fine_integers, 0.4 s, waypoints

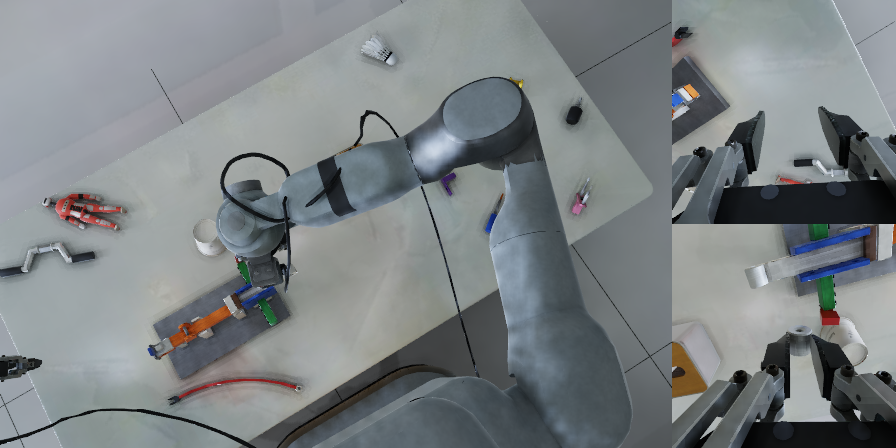R 422 6 199, 13 3 -99, 20 98 6, 20. L 443 476 189, 1 -24 -97, 46 86 -21, 44. Camera 143 0 1365, 21 -12 -97, -48 -88 0
42247,626,19859,3026,29963,688,1950,44253,47604,18929,7281,29660,-3660,4434

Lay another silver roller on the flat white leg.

38573,6678,18653,410,30298,236,0,44238,47599,18913,7277,29663,-3667,4460
